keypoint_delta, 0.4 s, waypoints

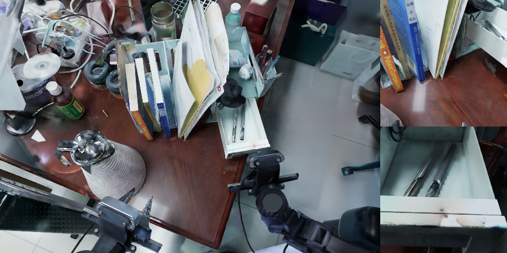R 162 672 192, -14 40 90, 99 -2 16, 0. L -108 578 80, 37 32 87, 92 2 -40, 41. Camera 779, 0 92 39, 100 0 0

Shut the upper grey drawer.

R499498501501497502502497501 L501501499502499500494498503
